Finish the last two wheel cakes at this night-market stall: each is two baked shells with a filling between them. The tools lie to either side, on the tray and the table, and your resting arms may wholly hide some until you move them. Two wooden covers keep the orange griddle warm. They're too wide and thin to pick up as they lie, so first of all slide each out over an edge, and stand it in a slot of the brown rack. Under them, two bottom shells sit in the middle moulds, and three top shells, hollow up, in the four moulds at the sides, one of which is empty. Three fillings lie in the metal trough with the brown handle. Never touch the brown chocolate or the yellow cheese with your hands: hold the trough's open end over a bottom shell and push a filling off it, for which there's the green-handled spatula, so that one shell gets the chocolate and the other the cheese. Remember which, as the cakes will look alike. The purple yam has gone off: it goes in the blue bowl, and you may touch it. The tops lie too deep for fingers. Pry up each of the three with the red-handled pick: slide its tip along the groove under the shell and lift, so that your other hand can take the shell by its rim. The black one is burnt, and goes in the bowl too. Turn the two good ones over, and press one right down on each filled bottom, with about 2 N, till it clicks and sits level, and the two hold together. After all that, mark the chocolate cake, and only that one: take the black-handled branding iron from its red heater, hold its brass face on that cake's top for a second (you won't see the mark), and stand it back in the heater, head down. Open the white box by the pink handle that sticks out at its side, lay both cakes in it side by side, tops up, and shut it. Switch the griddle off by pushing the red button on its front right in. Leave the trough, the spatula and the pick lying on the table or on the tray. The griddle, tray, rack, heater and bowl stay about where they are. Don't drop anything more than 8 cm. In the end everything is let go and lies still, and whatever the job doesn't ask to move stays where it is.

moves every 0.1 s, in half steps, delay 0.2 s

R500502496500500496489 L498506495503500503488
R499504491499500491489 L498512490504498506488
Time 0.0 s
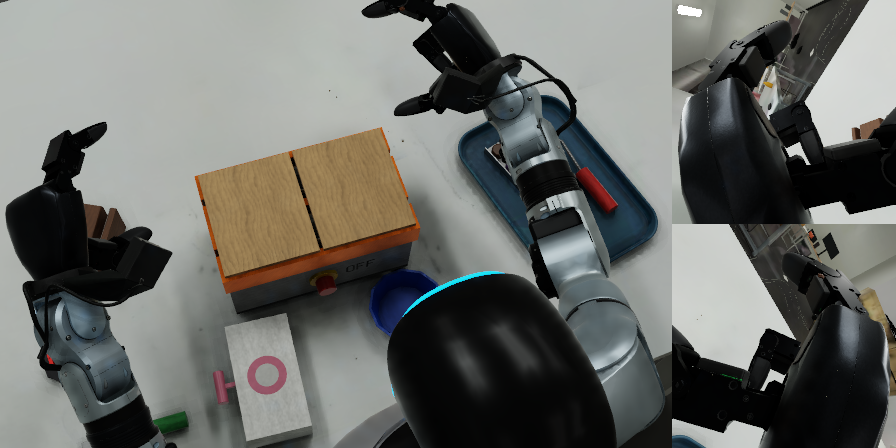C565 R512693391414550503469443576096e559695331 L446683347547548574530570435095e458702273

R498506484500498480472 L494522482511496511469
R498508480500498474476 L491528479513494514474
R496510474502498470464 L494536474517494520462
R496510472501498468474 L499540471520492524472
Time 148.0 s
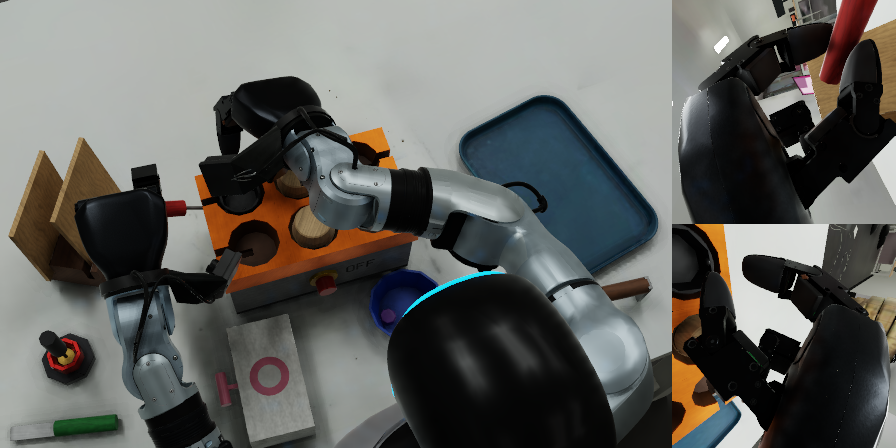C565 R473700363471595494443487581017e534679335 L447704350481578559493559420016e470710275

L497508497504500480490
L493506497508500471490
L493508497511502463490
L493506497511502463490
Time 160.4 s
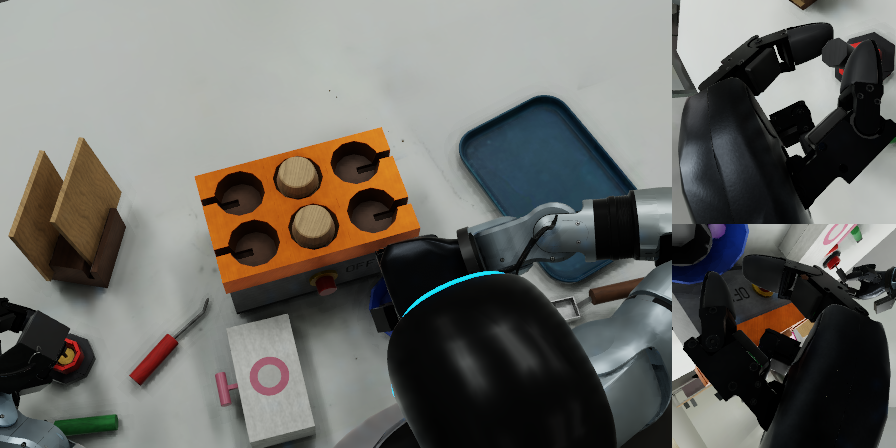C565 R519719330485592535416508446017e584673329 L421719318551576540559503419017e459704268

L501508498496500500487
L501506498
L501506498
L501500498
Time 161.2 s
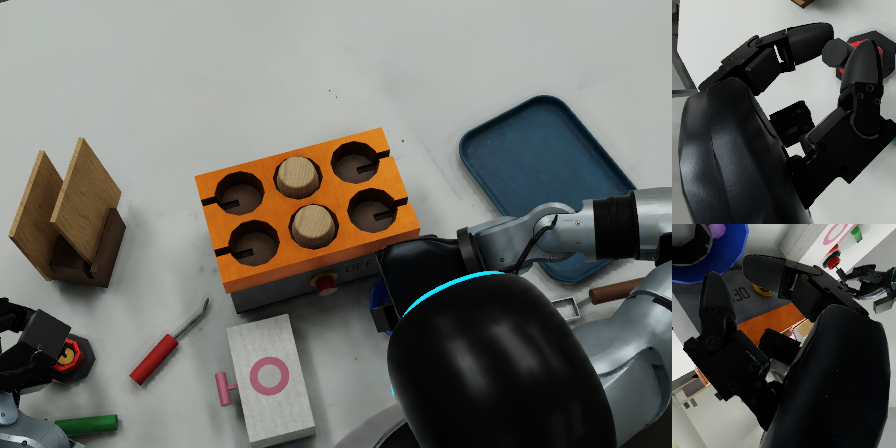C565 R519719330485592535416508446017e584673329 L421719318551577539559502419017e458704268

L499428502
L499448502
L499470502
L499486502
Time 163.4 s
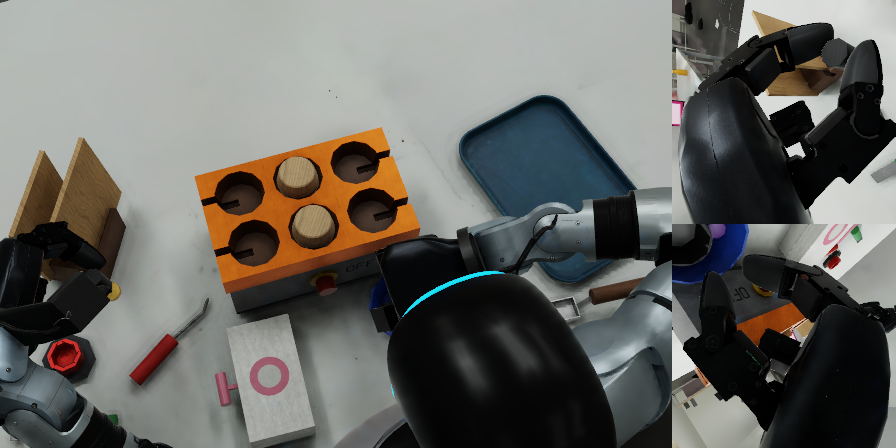C565 R519719330485592535416508446017e584673329 L441693327561574527519519404017e457701276

L628474547493552501490
L629482548488546503490e513478551
L629490550482540506490e516474555
L630496553478534506490
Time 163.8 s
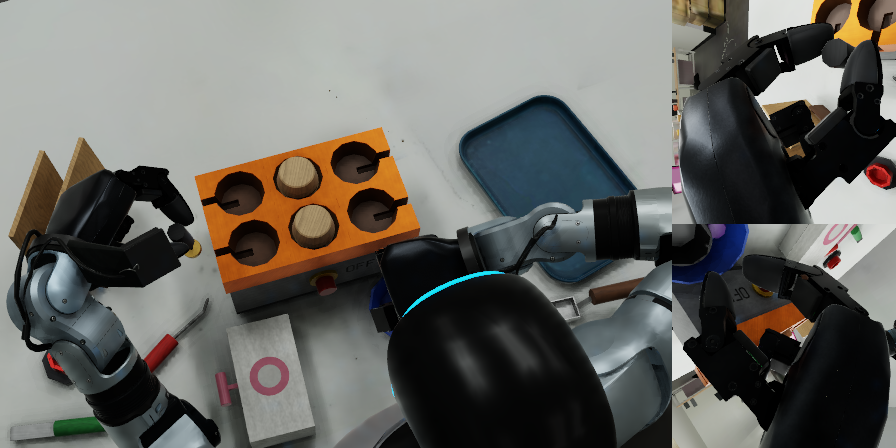C565 R519719330485592535416508446018e584673329 L463685336566575506486520403017e460698286

L632498553478532506490
L603506544478522506490
L577508533481516505490
L542508520488508503490
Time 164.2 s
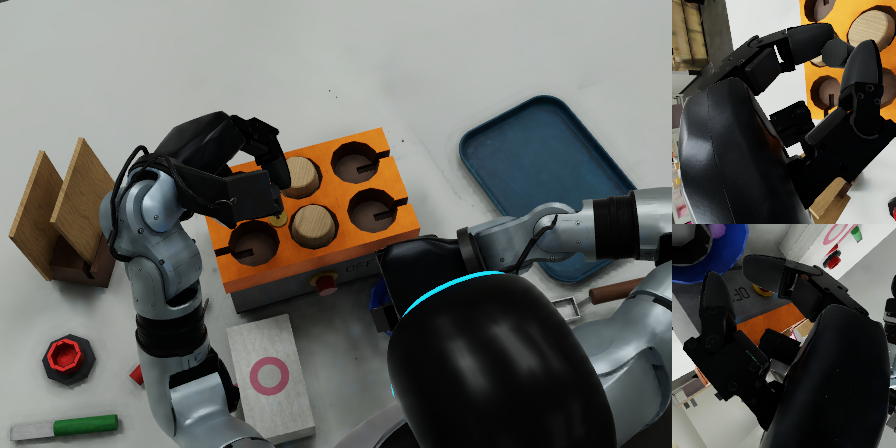C565 R519719330485592535416508446018e584673329 L485683344561577484464509407017e464693296

L519506512494502500490
L506504507
L505500504
L505500504
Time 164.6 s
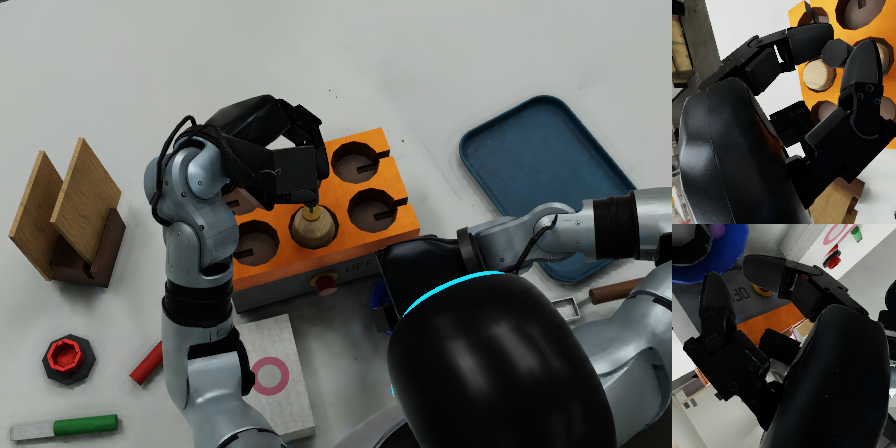C565 R519719330485592535416508446018e584673329 L492684347558577476459502409017e467691301

L505500504
L503500503
hold
hold
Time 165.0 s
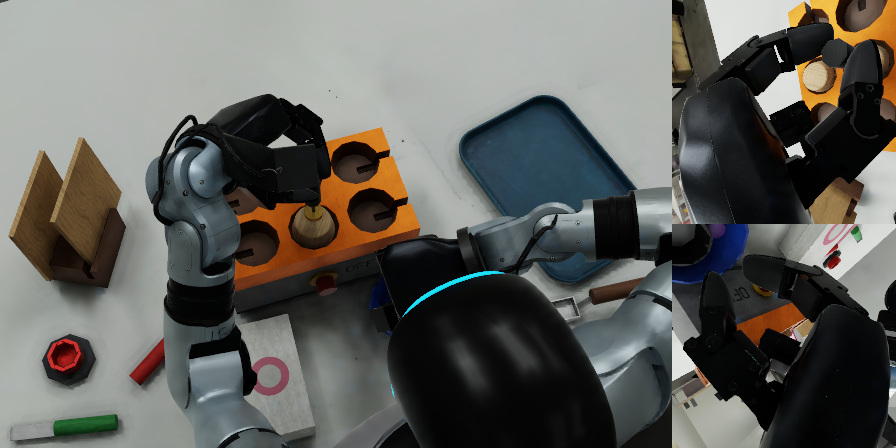C565 R519719330485592535416508446018e584673329 L493684347559577475459502409017e467691301

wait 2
L500504500
L499508502499500502490
L497518501
L497524501
L498524499497502501490
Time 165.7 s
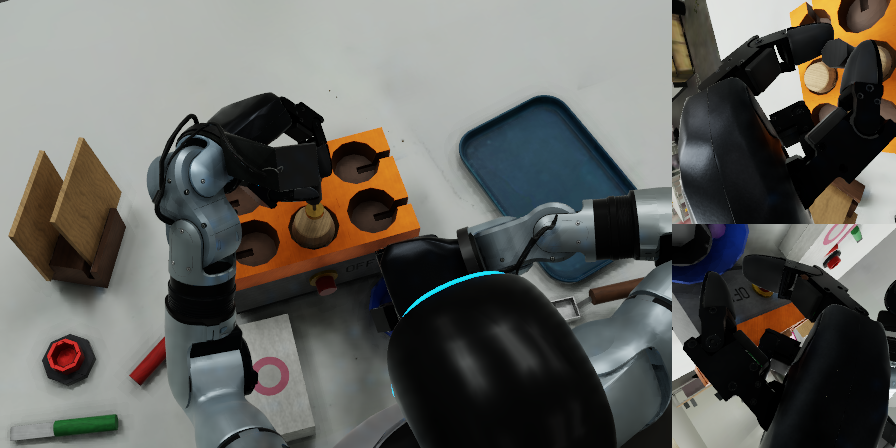C565 R519719330485592535416508446018e584673329 L493684348559577476460502408017e467691301

L498522499
L501522498
L501516498
L501516498
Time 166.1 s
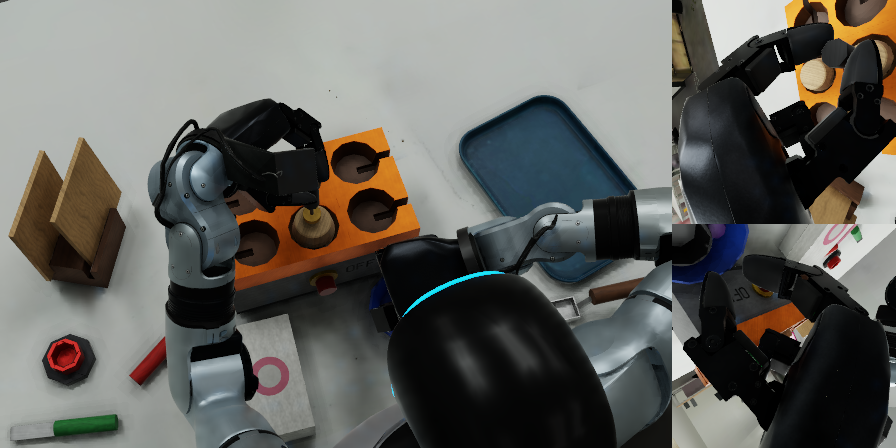C565 R519719330485592535416508446018e584673329 L492688348559577475460501408017e468692300

L501518498
L502516496
L502516496
L502516494
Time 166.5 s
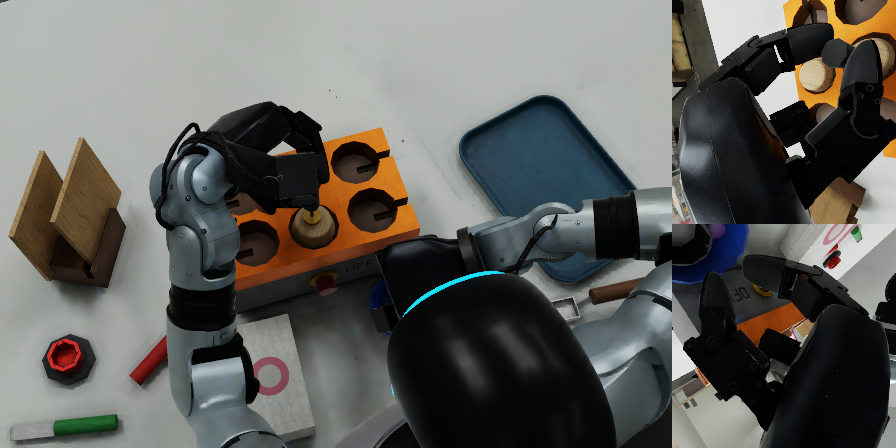C565 R519719330485592535416508446018e584673329 L492689348558578476460502409017e468693300

L500516494
L500514494
L500514494494502500490
L500516494494502500490
L500516494494502500490
L500514496
L500514496
L500514496
L500514496
L500514496
L500514496
L500514496
L500514496
L500514496
L500514496
L500514496
L500514496
L500514496
L500514496494500500490
L500514496
L500514494494502500490
L500514494494502500490
L500514494494502500490
L500514496
L500514496
L500514496
L500514496494500500490
L500502496494500500490
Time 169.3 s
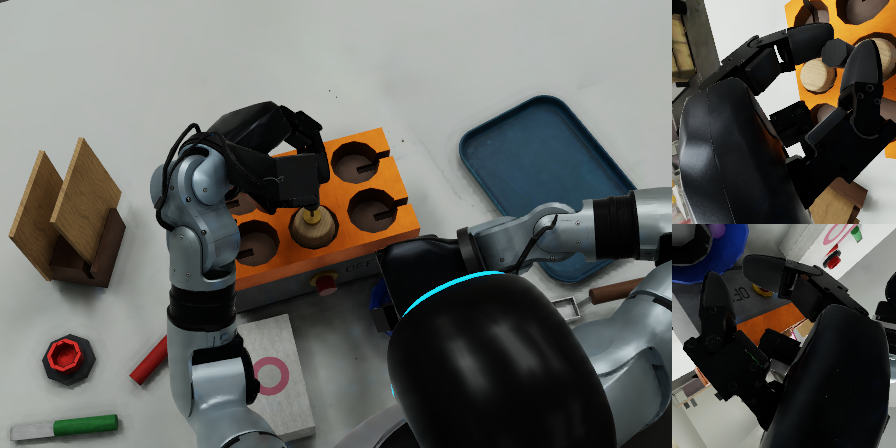C565 R519719330485592535416508446018e584673329 L492689348558578477459503409017e468693300

L500490496494500500490
L480474485494494500490
L457460479497486501490
L421472467502472501490
L397492456504464500490
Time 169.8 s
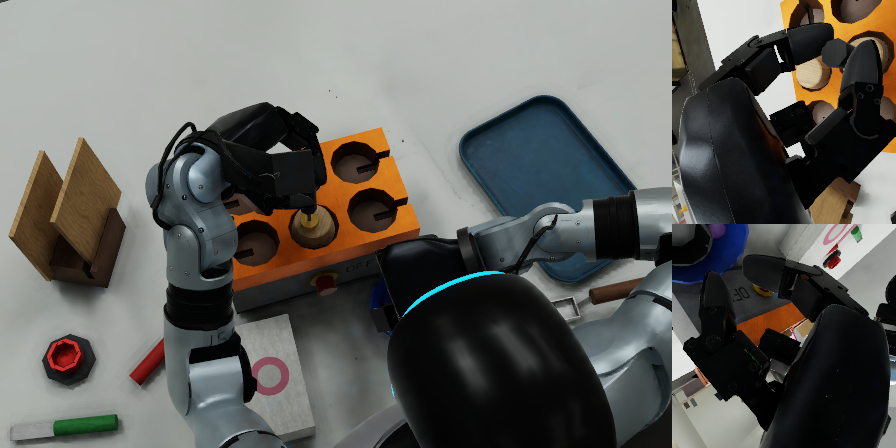C565 R519719330485592535416508446018e584673329 L490687347559577475461499408017e466693299

L382508450504458500490
L380508449504458500490e448508422
L382510450504454502490e455506420
L387514450504454500490
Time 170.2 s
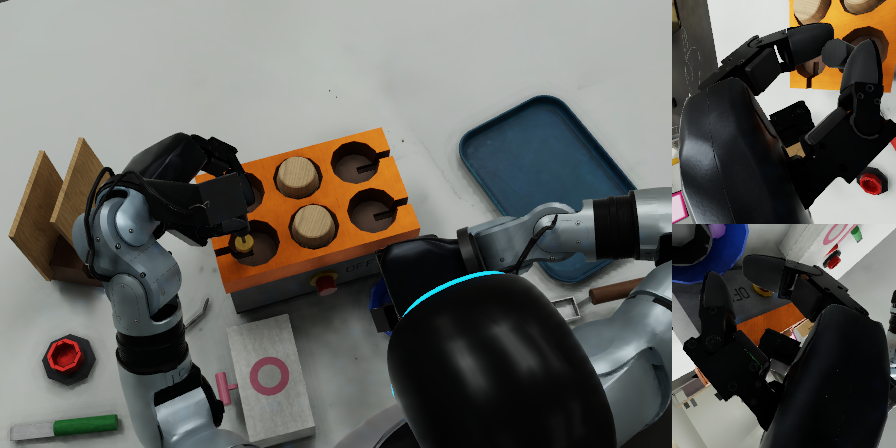C565 R519719330485592535416508446018e584673329 L471688339563577489484498401017e459694290

L389522453507448499490
L385528454506442500490
L387544454506438502490
L387554454505434504490
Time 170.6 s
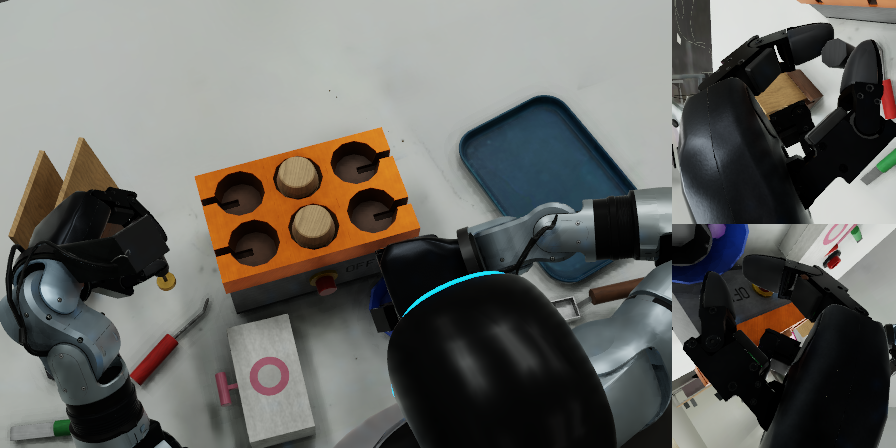C565 R519719330485592535416508446018e584673329 L451693331563577508515498401017e454697276

L389562455505444504490
L390564458503454503490
L409554464500470504490
L428542470501480503490
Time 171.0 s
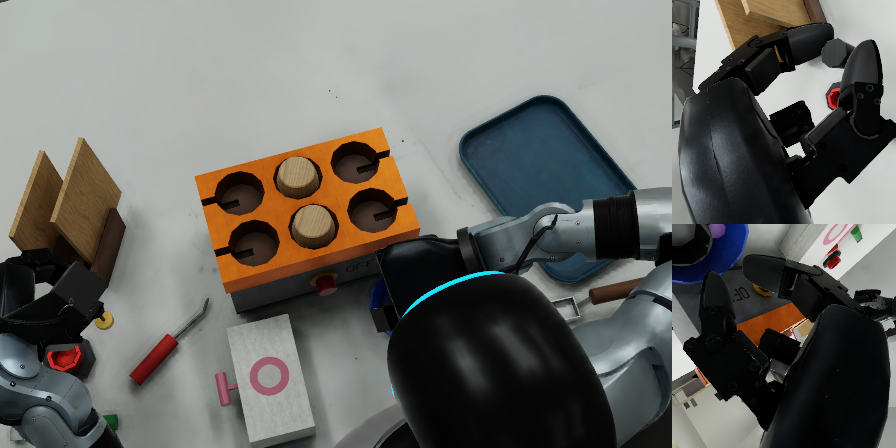C565 R519719330485592535416508446018e584673329 L432704323556577531549500413017e455701268

L458520480500490504490
L479506489
L493496495
L496494494
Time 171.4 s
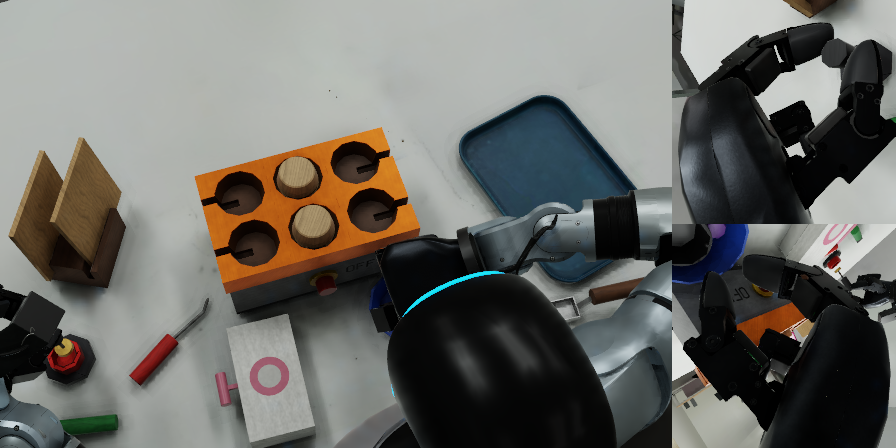C565 R519719330485592535416508446018e584673329 L421711319551578537559500419017e455701265

L496494494
L495492496
L498492499
L498496499
